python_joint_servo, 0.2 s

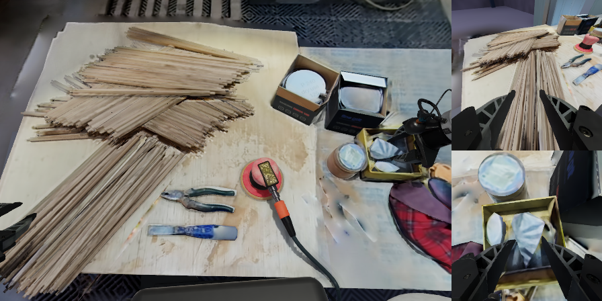R joints -59 -22 55 -63 1 -5 78, 393 -472 54, 10 30 -95, 97 -23 3, 55. L joints 139 -56 -147 -107 -19 19 -72, 261 428 149, 63 -44 -64, -57 -82 0, 50. Camera 102 -2 789, 39 -2 -92, -6 -100 0
right.servo_j([-1.033, -0.385, 0.968, -1.094, 0.017, -0.096, 1.368])
right.gripper.move(0.055)
left.servo_j([2.426, -0.971, -2.563, -1.870, -0.331, 0.332, -1.263])
left.gripper.move(0.050)

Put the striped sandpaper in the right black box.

right.servo_j([-1.041, -0.407, 0.958, -1.079, 0.004, -0.101, 1.346])
right.gripper.move(0.048)
